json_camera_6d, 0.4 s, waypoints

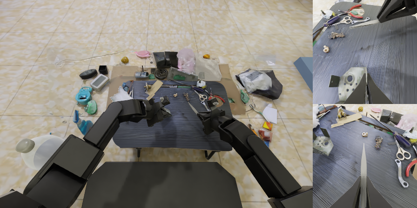R 193 48 612, -40 -28 87, 87 -42 27, 8. L 42 46 615, 74 14 66, 25 85 -46, 2. Base. Camera 633, 0 -50 -86
{"right": {"position": [0.193, 0.048, 0.612], "rotation": [-0.290, -0.867, -0.406, 0.869, -0.416, 0.268], "gripper": 0.008}, "left": {"position": [0.042, 0.046, 0.615], "rotation": [0.624, -0.502, -0.600, 0.247, 0.854, -0.458], "gripper": 0.002}, "base": [0.000, 0.000, 0.000]}

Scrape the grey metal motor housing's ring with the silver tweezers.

{"right": {"position": [0.196, 0.068, 0.636], "rotation": [-0.206, -0.858, -0.470, 0.931, -0.320, 0.176], "gripper": 0.000}, "left": {"position": [0.038, 0.053, 0.630], "rotation": [0.619, -0.523, -0.586, 0.264, 0.841, -0.472], "gripper": 0.000}, "base": [0.000, 0.000, 0.000]}
